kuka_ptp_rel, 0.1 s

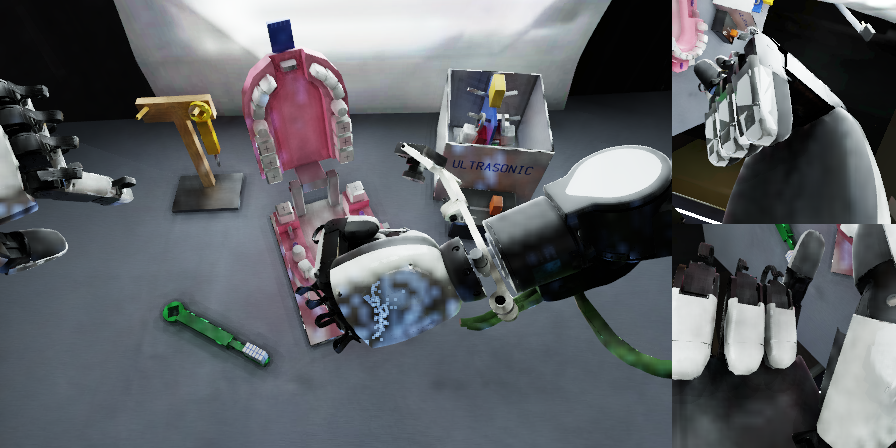R joints -30 -74 67 -99 39 -61, 411 39 108, 42 21 -88, 48 -88 2, 24, tips 39 97 69, 40 48 75, 25 72 4, 39 72 -9, 54 69 -26. L joints 73 -30 65 27 -82 53, 403 271 207, -1 -40 -92, 34 -86 37, 55, tips 28 -110 72, 31 -32 74, 17 -69 6, 32 -69 -7, 46 -70 -20. Camera 180 42 485, 59 3 -81, -1 -100 -5

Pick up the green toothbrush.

R: PTP_REL {A1 0.28, A2 -2.65, A3 1.87, A4 -1.37, A5 1.25, A6 0.06}
R: GRIP(29.5)
L: GRIP(58.8)
